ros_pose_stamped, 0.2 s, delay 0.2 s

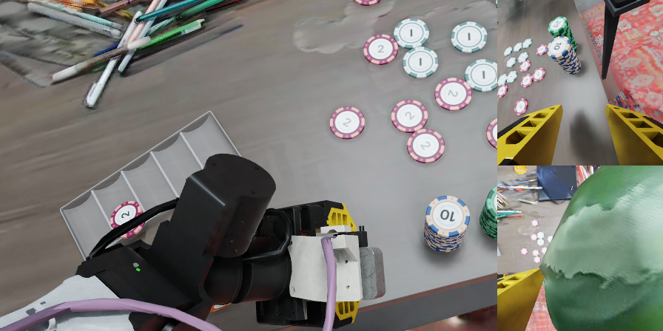R 279 -364 314, 47 -2 -88, -3 -100 1, 94. L 154 1 52, 2 -71 -71, -96 19 -22, 58. Camera 8 -9 688, 39 12 -91, -20 -96 -21
right_pose: {position: {x: 0.2788, y: -0.3639, z: 0.3139}, orientation: {x: 0.970, y: -0.012, z: 0.244, w: 0.009}}
right_gripper: {position: 0.0944}
left_pose: {position: {x: 0.1540, y: 0.0007, z: 0.0519}, orientation: {x: 0.553, y: -0.740, z: 0.312, w: 0.219}}
left_gripper: {position: 0.0577}

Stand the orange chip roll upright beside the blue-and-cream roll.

right_pose: {position: {x: 0.2788, y: -0.3639, z: 0.3140}, orientation: {x: 0.970, y: -0.012, z: 0.244, w: 0.009}}
left_pose: {position: {x: 0.1587, y: 0.0712, z: 0.0663}, orientation: {x: 0.412, y: -0.897, z: 0.154, w: 0.045}}
left_gripper: {position: 0.0583}
